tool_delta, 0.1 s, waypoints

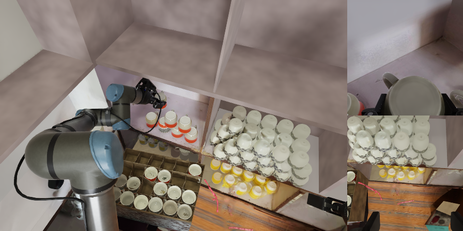R 408 593 173, 12 88 46, 96 2 -30, 88. L -67 845 779, 60 64 48, 59 5 -81, 68. Camera 1002, 0 78 62, 100 0 0

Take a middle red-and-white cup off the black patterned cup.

L492476543508497492476
